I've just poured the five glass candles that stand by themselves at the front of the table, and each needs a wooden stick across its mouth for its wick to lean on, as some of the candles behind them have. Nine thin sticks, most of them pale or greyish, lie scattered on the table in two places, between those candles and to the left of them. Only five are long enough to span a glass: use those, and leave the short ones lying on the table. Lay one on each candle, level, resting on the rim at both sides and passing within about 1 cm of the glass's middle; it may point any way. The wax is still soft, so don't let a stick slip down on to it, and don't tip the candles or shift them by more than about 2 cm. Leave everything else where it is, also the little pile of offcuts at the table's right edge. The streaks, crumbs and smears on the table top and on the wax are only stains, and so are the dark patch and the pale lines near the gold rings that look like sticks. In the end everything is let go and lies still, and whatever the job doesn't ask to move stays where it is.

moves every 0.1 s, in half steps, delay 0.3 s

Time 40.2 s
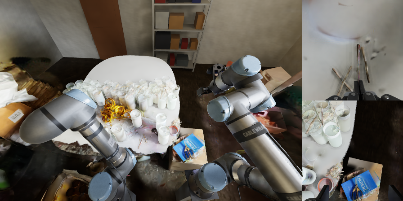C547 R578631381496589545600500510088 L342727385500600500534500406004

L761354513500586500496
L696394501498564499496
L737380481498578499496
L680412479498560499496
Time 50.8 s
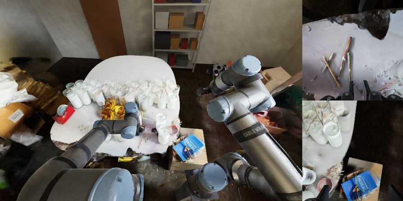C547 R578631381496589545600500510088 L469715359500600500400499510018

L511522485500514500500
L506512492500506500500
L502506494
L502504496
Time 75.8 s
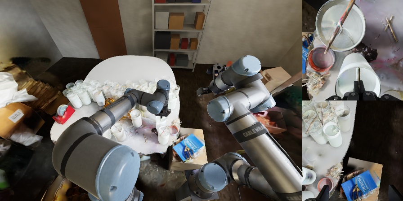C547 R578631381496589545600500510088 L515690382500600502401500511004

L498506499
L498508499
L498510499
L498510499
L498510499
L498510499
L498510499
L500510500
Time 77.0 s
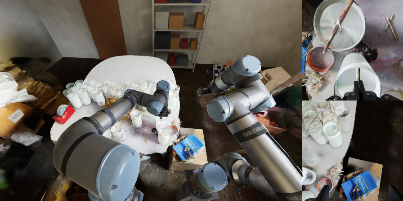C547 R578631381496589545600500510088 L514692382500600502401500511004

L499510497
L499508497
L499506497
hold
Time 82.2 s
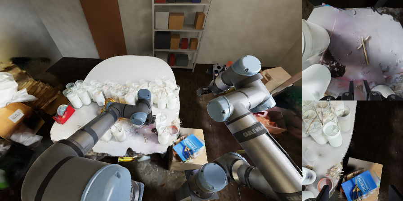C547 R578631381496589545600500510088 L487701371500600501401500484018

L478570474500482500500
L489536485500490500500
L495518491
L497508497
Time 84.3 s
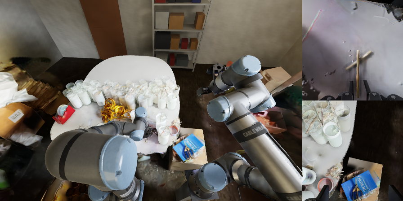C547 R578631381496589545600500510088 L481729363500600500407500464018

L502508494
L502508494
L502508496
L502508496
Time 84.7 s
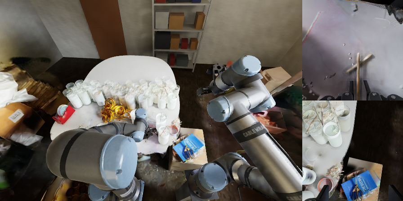C547 R578631381496589545600500510088 L482730363500600500407500464018

L502508496
L502508496
L502508496
L502508496
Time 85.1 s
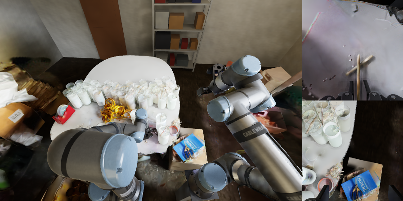C547 R578631381496589545600500510088 L482731362500600500407500464018

L501508498
L501508498
L499508497
L499506497
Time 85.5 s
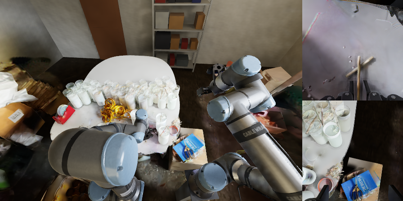C547 R578631381496589545600500510088 L482732362500600500407500464018

L499504497
hold
hold
hold
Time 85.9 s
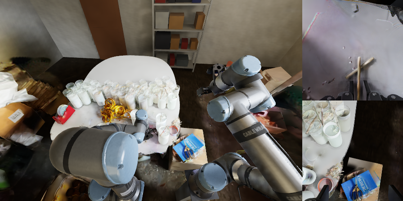C547 R578631381496589545600500510088 L482733362500600500407500464018

L500500500500500500482
L500500500500500500482
L500500500500500500482
hold
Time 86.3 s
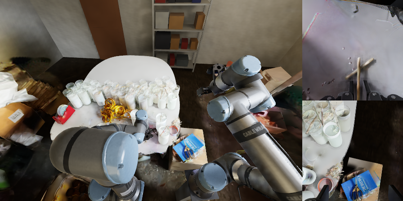C547 R578631381496589545600500510088 L482733361500600500407500464018

L500500500500500500495
hold
L500486500
L500474500
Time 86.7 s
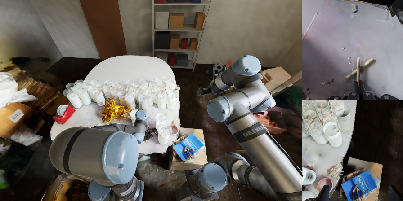C547 R578631381496589545600500510088 L482733361500600500407500464004

L500464500
L501460503
L501468503
L501478503
L501486503
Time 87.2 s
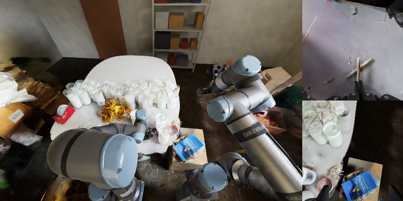C547 R578631381496589545600500510088 L482732361500600500407500464004

L501492503
L501496503
hold
hold
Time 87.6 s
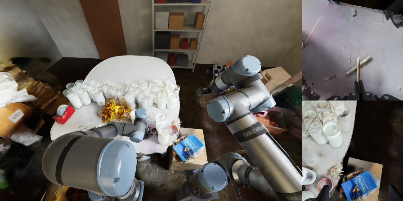C547 R578631381496589545600500510088 L482728361500600500407500464004

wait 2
L500486515
L502448553
L503390598504500502497
L502330637
L499282653507500503497
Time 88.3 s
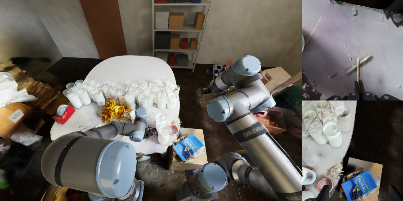C547 R578631381496589545600500510088 L482727362500600501407500464004

L498318620506500502497
L497316602506500502497
L496350572
L495392548
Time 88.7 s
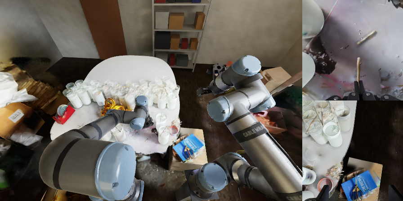C547 R578631381496589545600500510088 L483710377499600502407500464004

L497430529
L496462514
L498482506
L498492504
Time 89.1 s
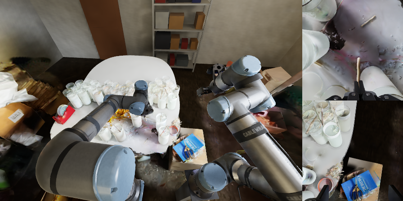C547 R578631381496589545600500510088 L483693386499600504407500464004

L497496501
hold
hold
hold
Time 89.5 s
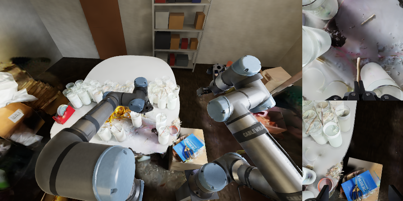C547 R578631381496589545600500510088 L482688388499600504407500464004

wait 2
L465508518502500501497
L393520549504500502497
L357528562506500502497
L373526551
L407520535
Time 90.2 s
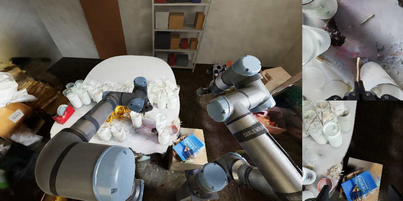C547 R578631381496589545600500510088 L482688388499600504407500464004

L447514519
L475508509
L488506504
L496504500
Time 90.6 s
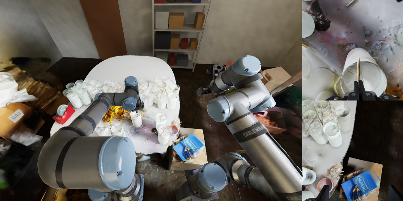C547 R578631381496589545600500510088 L466690395498600507407500464004

L498504499
hold
hold
hold
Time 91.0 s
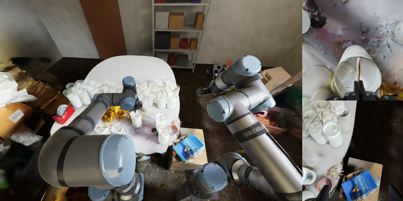C547 R578631381496589545600500510088 L464691396498600507407500464004

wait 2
L502502501
L502504501
L501506503
L499506502
L499508502
L499508502
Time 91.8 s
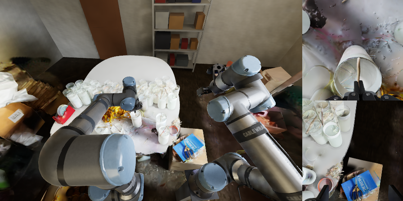C547 R578631381496589545600500510088 L464692396498600507407500464004

L499508502
L499508502
L499506502
L500506500
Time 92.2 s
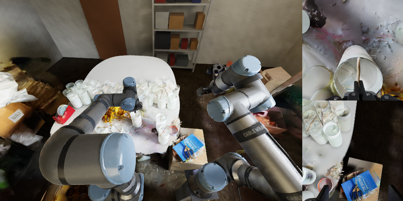C547 R578631381496589545600500510088 L464692396498600507407500464004

L500506500
L500508500
L500508500
L500506500
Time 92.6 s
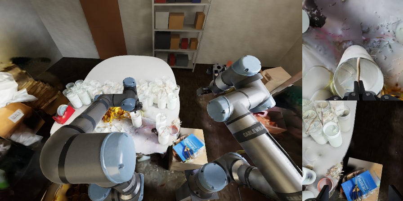C547 R578631381496589545600500510088 L464693396498600507407500464004

L498504499
hold
hold
hold
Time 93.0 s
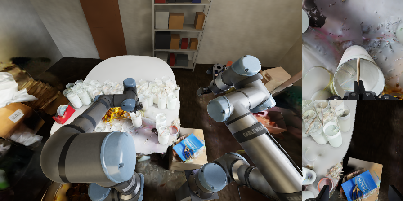C547 R578631381496589545600500510088 L464694396498600507407500464004

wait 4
L502498501500500500540
L502498501500500500540
L502498501500500500540
L502498501500500500540
L502486501500500500540
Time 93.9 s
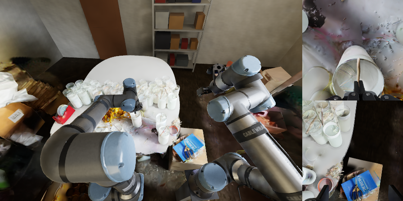C547 R578631381496589545600500510088 L464695396498600507407500464004

L500474500500500500540
L500464500500500500540
L500456500500500500540
L499454502500500500534
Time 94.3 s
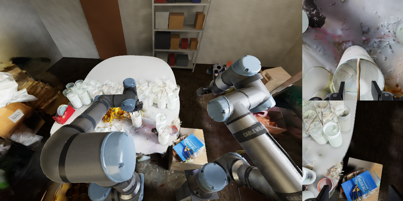C547 R578631381496589545600500510088 L464694396498600506407500464044

L499452502500500500519
L500452500500500500506
L500450500
L500450500
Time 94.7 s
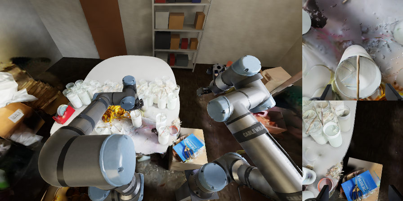C547 R578631381496589545600500510088 L464689396498600506407500464083

L500450500
L500462500
L500474500
L500486500
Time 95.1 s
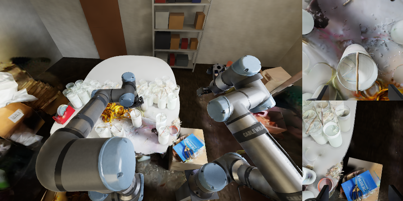C547 R578631381496589545600500510088 L464684396498600506407500464088

L500492500
hold
hold
hold
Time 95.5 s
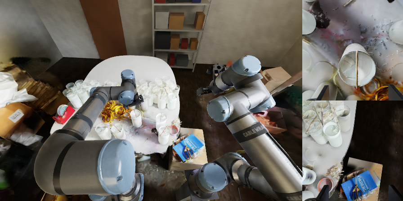C547 R578631381496589545600500510088 L464680396498600506407500464088

hold
hold
hold
hold
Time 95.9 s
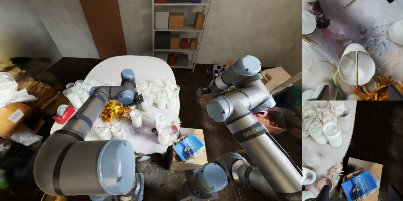C547 R578631381496589545600500510088 L464679396498600506407500464088

hold
hold
hold
hold
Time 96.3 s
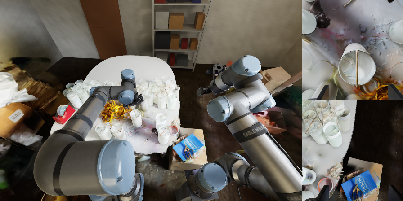C547 R578631381496589545600500510088 L464679396498600507407500464088

hold
hold
hold
hold
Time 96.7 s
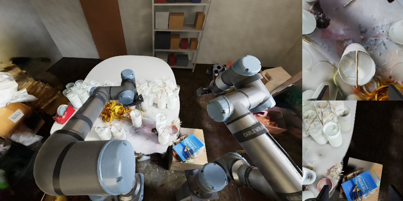C547 R578631381496589545600500510088 L464679396498600506407500464088

hold
hold
hold
hold
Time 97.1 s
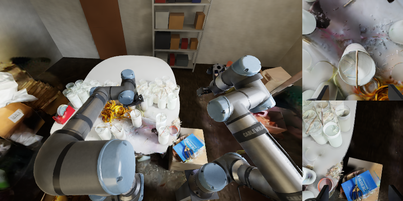C547 R578631381496589545600500510088 L464679396498600506407500464088

done
